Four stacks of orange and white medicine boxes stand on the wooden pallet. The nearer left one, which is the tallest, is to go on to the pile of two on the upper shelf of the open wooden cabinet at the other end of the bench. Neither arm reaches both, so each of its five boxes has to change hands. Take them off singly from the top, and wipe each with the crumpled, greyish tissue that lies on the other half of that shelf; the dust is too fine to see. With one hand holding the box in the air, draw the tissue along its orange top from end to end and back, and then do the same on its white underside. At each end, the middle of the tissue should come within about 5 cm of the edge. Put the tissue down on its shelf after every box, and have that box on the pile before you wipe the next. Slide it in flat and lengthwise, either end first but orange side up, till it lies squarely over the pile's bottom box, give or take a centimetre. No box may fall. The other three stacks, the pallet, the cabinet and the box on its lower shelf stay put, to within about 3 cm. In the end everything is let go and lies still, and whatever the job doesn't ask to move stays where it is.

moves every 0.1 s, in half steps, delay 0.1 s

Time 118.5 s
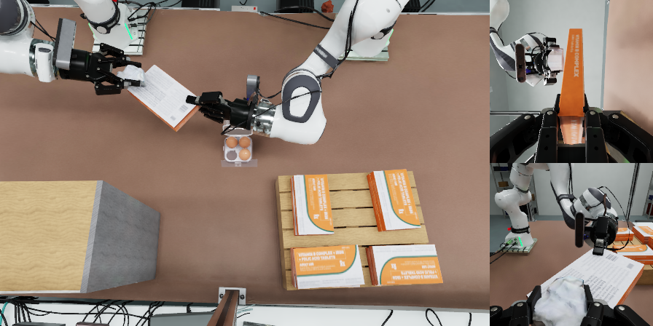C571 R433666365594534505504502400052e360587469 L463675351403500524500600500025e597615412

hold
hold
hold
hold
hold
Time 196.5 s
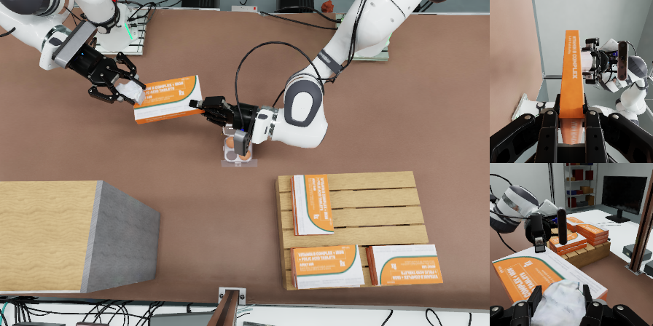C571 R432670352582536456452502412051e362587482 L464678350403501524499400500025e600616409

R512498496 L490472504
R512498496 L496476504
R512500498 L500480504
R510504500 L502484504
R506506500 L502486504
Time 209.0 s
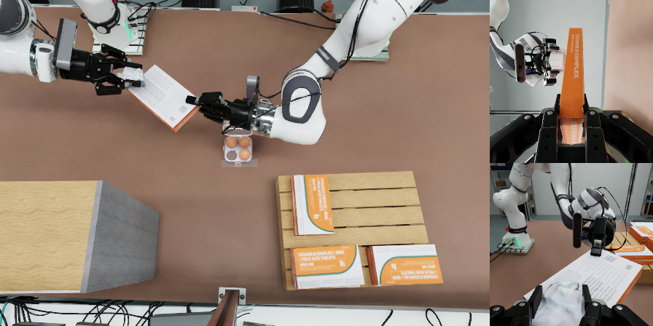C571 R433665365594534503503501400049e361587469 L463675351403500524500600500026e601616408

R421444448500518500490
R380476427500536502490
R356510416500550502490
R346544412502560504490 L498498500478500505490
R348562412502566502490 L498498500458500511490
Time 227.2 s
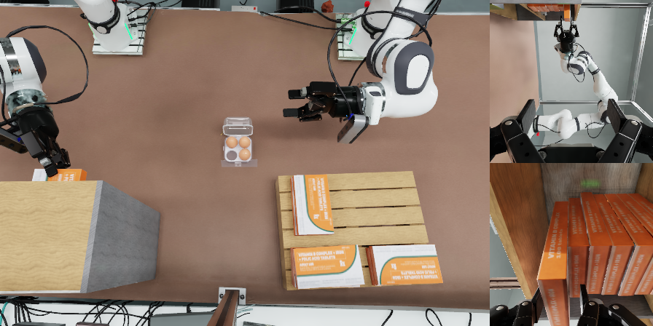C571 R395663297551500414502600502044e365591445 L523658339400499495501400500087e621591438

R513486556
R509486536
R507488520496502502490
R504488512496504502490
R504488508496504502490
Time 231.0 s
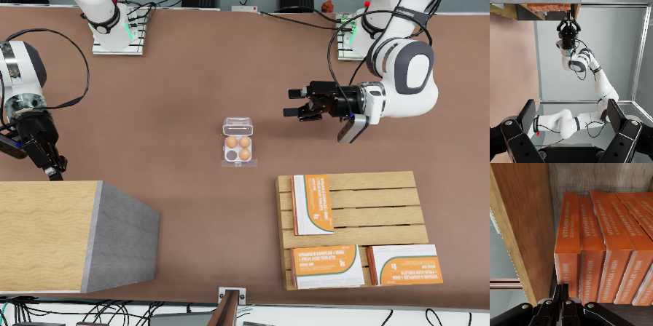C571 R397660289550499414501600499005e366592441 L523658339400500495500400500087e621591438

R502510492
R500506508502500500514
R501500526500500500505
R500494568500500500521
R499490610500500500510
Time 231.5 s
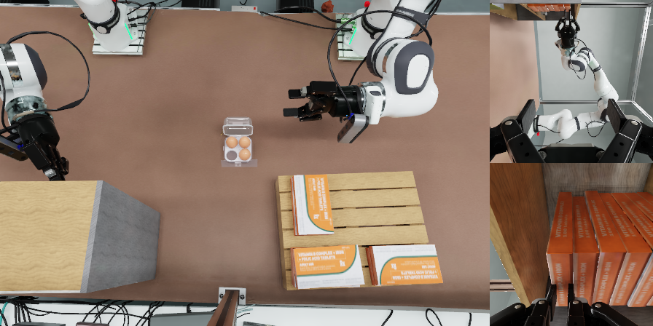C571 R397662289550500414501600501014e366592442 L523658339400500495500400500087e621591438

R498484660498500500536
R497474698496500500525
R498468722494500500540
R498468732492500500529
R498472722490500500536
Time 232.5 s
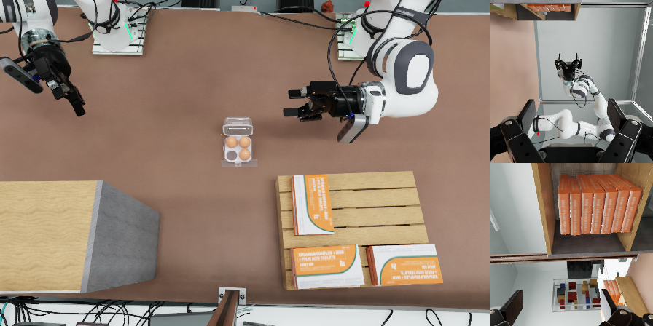C571 R396661339550501414503600503089e362588487 L523658339400500495500400500087e621591438

R501492534494500502500
R501494524494500502500
R501494522494500502500
R501494522494500502500
R501492522494500502500
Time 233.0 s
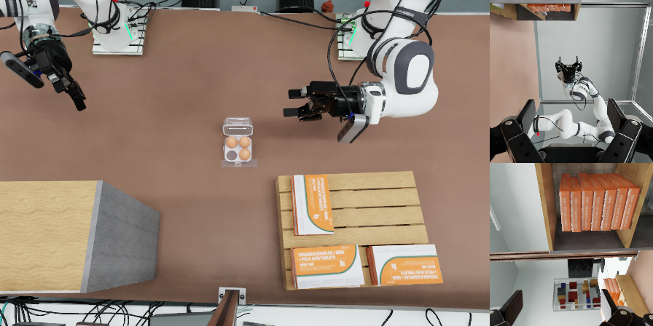C571 R396661341550501414502600503089e362589492 L523658339400500495500400500087e621591438

R501490520494500502500
R500488514
R500492508
R500496502
hold
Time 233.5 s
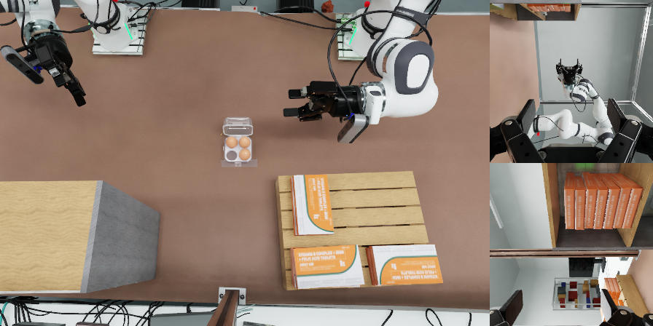C571 R396659344551500414501600500089e362590495 L523658339400500495500400500087e621591438

R500502494
R500504492
R500504492
R500504492
R498504492
R498504492
R498504492
R498504492
R498504492
R498502492
R498502494
R498500496
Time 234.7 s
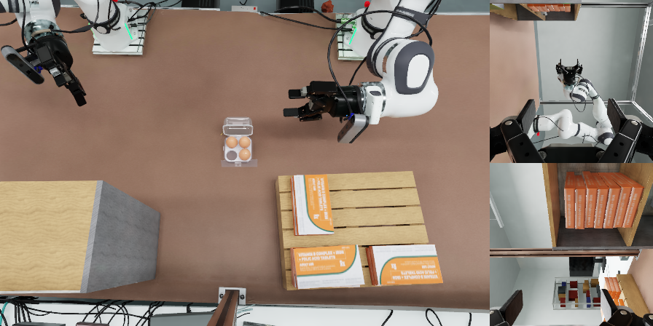C571 R396660344551500414501600500089e362590495 L523658339400500495500400500087e621591438

hold
hold
hold
hold
hold
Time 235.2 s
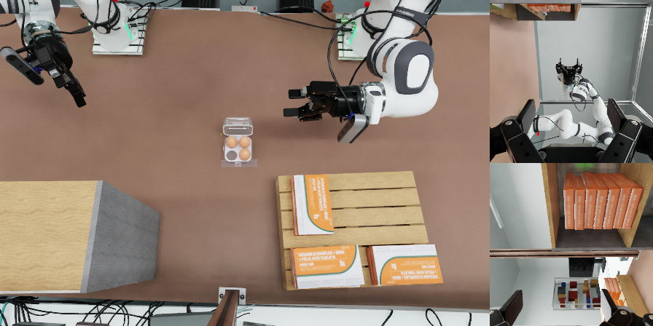C571 R396660343551500414501600500089e362590494 L523658339400500495500400500087e621591438

hold
hold
hold
hold
hold
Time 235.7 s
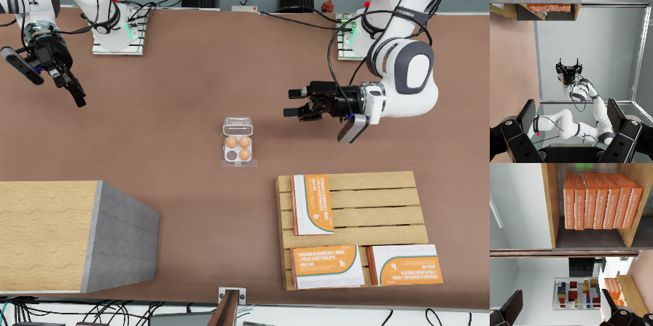C571 R396660343551500414501600500089e362590494 L523658339400500495500400500087e621591438

done
